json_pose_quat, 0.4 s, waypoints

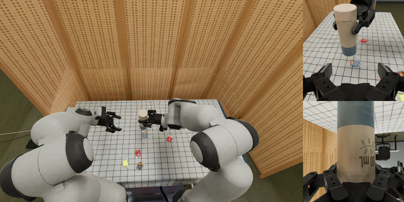R 468 82 227, 27 93 -26, -96 28 0, 60. L 413 224 230, 16 -83 -54, -98 -18 -1, 85. Camera -113 37 1080, 65 -2 -76, 1 -100 3
{"right": {"position": [0.468, 0.082, 0.227], "rotation": [0.485, -0.477, 0.635, 0.366], "gripper": 0.060}, "left": {"position": [0.413, 0.224, 0.230], "rotation": [0.301, 0.673, -0.563, 0.373], "gripper": 0.085}}

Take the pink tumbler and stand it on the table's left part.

{"right": {"position": [0.451, 0.128, 0.231], "rotation": [0.487, -0.475, 0.635, 0.365], "gripper": 0.020}, "left": {"position": [0.429, 0.207, 0.204], "rotation": [0.367, 0.629, -0.501, 0.467]}}
